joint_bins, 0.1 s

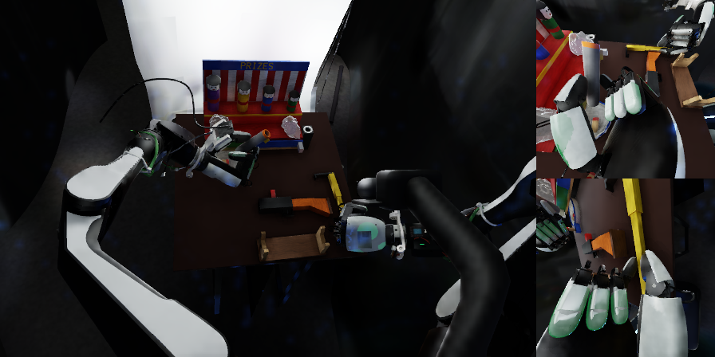R joints -81 -50 53 -33 65 -122, 321 -209 14, 25 0 -97, 5 -100 1, 10, tips 46 89 66, 47 55 69, 21 76 6, 35 73 -11, 48 72 -25. L joints 29 -83 108 -71 75 -64, 509 20 103, 75 -60 -27, -63 -55 -55, 20, tips 31 -93 72, 31 -46 74, 20 -73 13, 36 -71 1, 49 -73 -16. Camera -34 159 800, 52 -20 -83, -16 -98 13

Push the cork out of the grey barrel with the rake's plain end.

128 128 128 128 128 128 0 128 128 128 128 128 128 128 128 128 128 128 128 128 128 128 135 128 127 110 125 136 0 128 128 128 128 128 128 128 128 128 128 128 128 128 128 128
